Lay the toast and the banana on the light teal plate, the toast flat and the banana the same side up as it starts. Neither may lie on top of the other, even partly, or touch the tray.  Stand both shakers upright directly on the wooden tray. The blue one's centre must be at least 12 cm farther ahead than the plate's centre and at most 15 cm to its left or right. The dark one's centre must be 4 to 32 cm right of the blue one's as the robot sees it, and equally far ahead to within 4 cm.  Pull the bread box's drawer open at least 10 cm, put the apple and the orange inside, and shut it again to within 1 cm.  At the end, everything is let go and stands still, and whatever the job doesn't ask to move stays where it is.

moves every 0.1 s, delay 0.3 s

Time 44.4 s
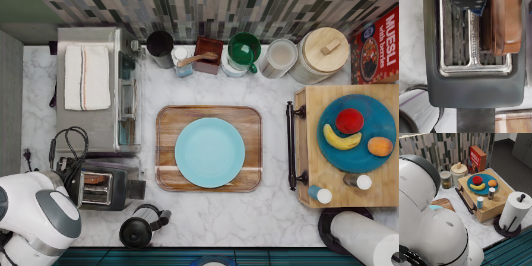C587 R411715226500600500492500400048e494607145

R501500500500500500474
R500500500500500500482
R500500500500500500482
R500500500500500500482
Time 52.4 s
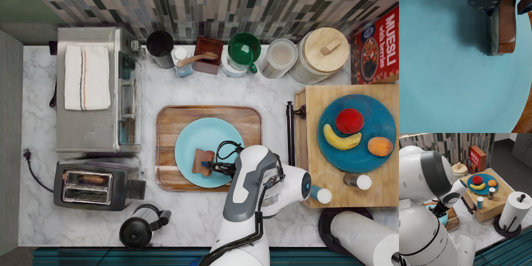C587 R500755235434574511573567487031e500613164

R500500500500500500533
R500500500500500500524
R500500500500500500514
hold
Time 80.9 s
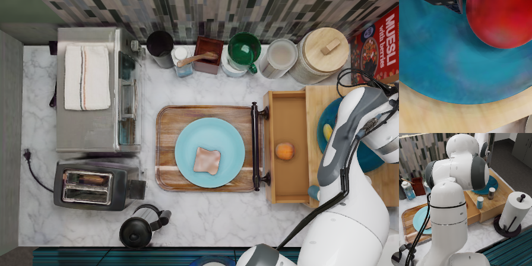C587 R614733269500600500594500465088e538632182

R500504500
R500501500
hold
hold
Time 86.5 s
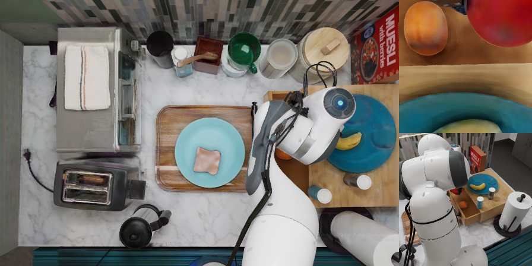C587 R570749271501600499502499400078e518622178

R500519501
R500516502
R499510502
R500507501
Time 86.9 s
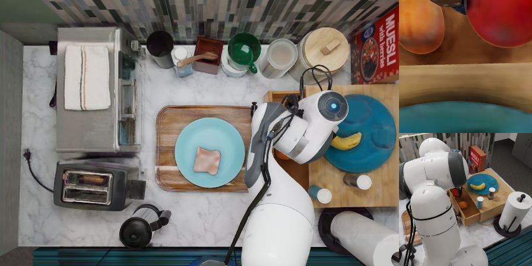C587 R570756271501600499502499400078e518624181

R501509501
R500509501
R499508502
R499507501
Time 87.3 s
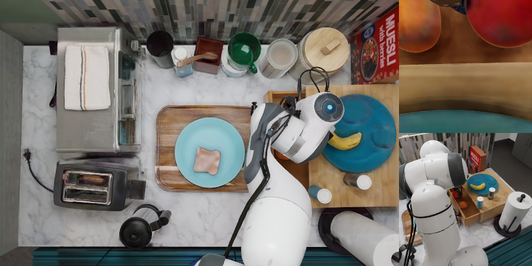C587 R570760271501600499502499400078e519626183

R500505501
R500503501
hold
hold
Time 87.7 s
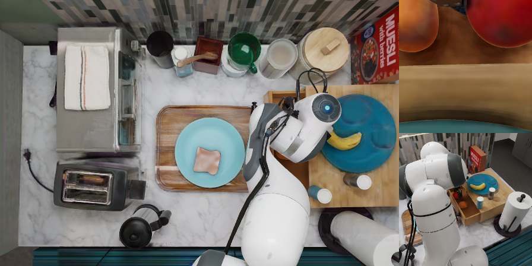C587 R570763271501600499502499400078e519627184

hold
hold
hold
hold
hold
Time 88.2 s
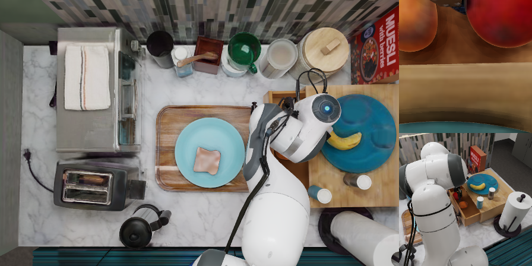C587 R570764271500600499502499400078e519628184

R500500500500500500514
R500499500500500500510
R500499500500500500510
R500498500500500500506
R500490500
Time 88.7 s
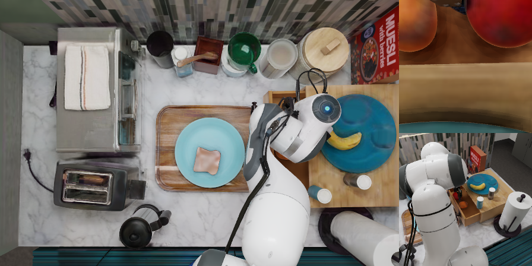C587 R570764271500600499502499400080e519628184

R500483500
R500463498
R500449498
R489444494
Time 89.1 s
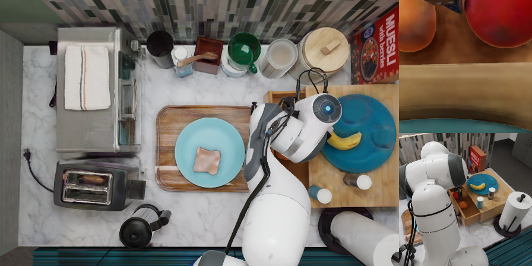C587 R570762272500600500502500400088e519626183

R479450489
R470475486
R468493485
R469503485
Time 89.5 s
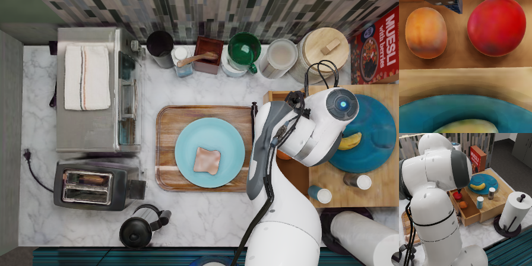C587 R567741271500600500502500400088e518619174

R480500491
R478499490
R475503487
R465506486
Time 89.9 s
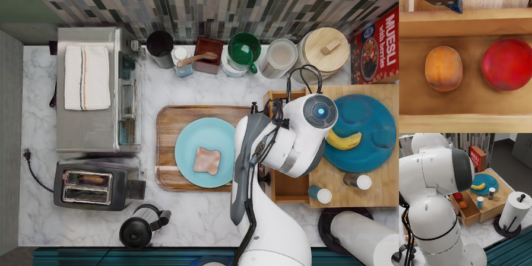C587 R554737266500600500502500400088e515613165

R478503491
R485511492
R484520491
R479523492
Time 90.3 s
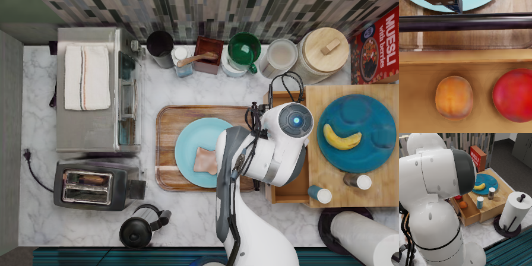C587 R543738261500600500502500400088e513611160

R488527497
R499531499
R502527500
R505519501
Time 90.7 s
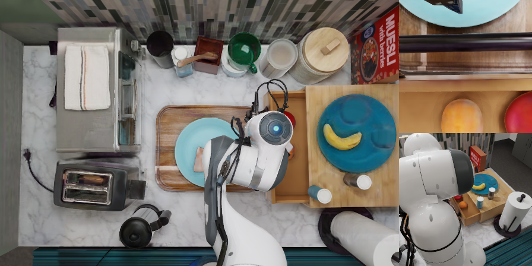C587 R536746258500600500502500400088e511611160

R509511501
R522508500
R527505501
R534500502
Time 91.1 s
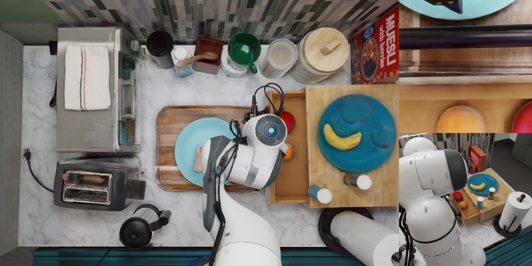C587 R537755258500600500502500400088e511613166

R537499501
R536500501
R525500501
R520500501
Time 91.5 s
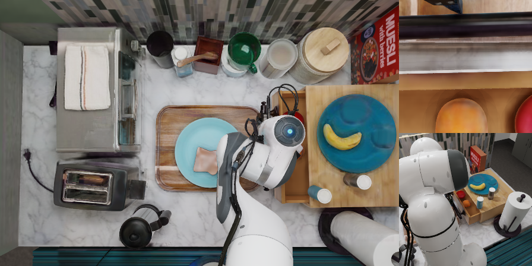C587 R548757258500600500502500400088e513615168

R518501501
R520501501
R517500500
R511500500
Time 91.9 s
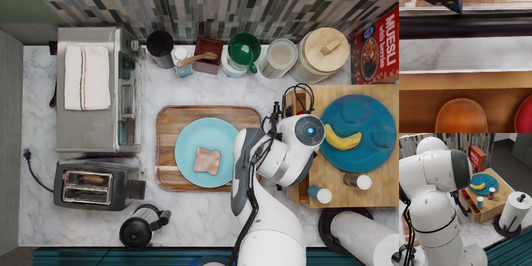C587 R559757258500600500502500400088e516617171

R509500500
R510500500
R510500500
R509500500
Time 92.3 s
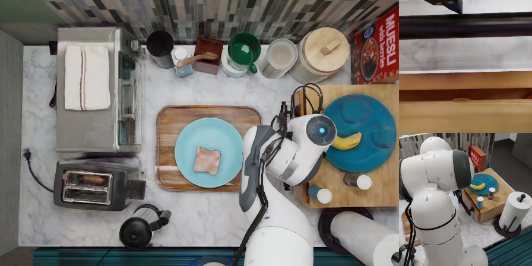C587 R564757258500600500502500400088e518618172

R509500500
R507500500
R504500500
hold
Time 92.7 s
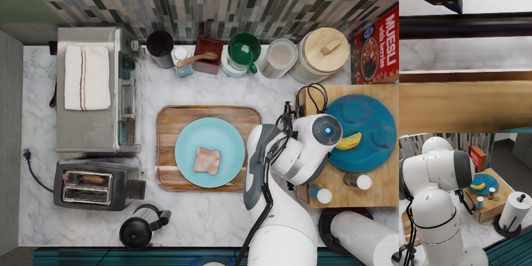C587 R568757259500600500502500400088e519618173

hold
hold
R499492500500500500468
R497484500500500500468
R504465498500502500470
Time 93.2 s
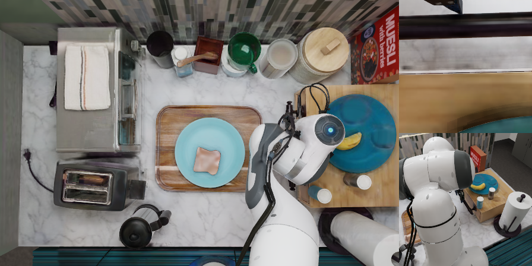C587 R569757259500600500502500400088e519618173

R512454496500503500481
R527452493500505500491
R535458492499508500500
R541465492499508500500
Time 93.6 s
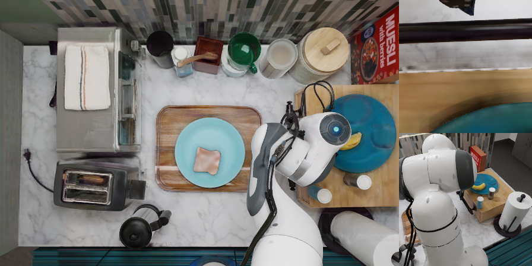C587 R570748259500600501500501400060e519616169

R540464494499508500500
R541465493499509501500
R543467493499509501500
R544469494499509500500
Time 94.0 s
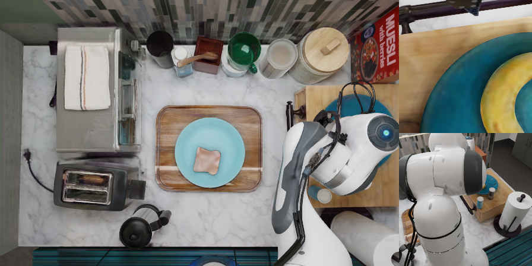C587 R586730256500600501489501401056e522613163

R543469495500509500500
R523481497500505501500
R505495499
R496504502
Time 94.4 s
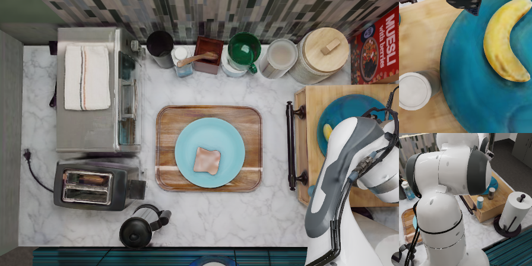C587 R604716253501600500476500403056e526615164

R498502502
hold
hold
hold
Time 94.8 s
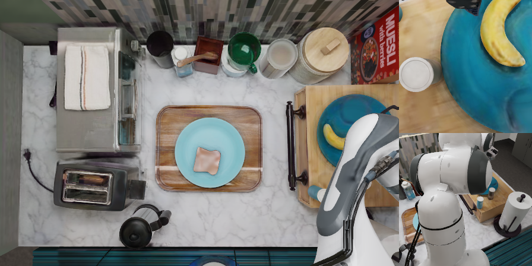C587 R608713253500600500474500404056e528616166

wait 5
R500507500
R500515500500499500500
R501527500500498499500
R502533501
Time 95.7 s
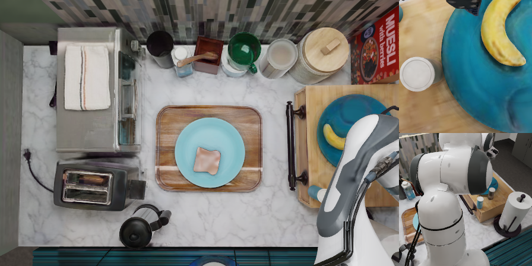C587 R608713253499600500473500404056e528616166

R502532501501498500500
R502517502
R501512501
R500513502
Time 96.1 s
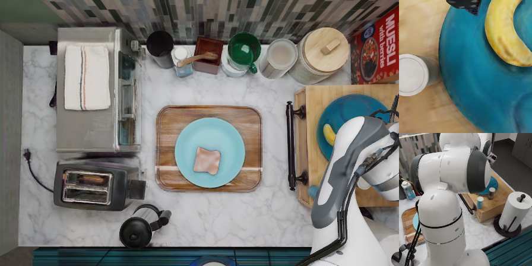C587 R608724252500600499475499403056e528617168

R501518501
R502516502
R501510502
R501507502
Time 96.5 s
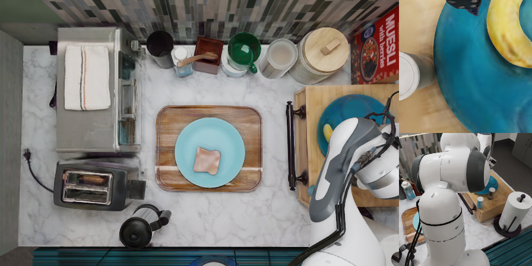C587 R608730252500600500476500403056e529618169

R502508501
R501509501
R501509501
R501507502
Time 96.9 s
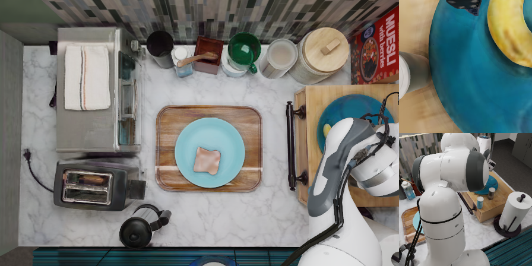C587 R608734252500600500476500403056e529619171

R502504501
R501502501
hold
hold
